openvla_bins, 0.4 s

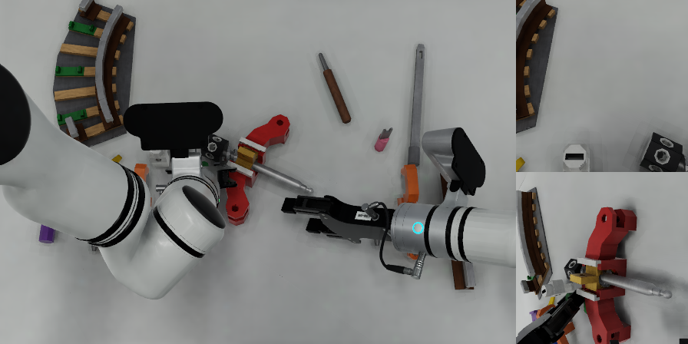R 62 57 764, -74 -4 67, 58 48 66, 53. L -72 -2 799, -1 -16 99, 100 -3 1, 26. Camera 790, 0 -35 -93

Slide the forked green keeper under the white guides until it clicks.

128 128 128 128 128 128 218 128 128 132 129 128 128 0
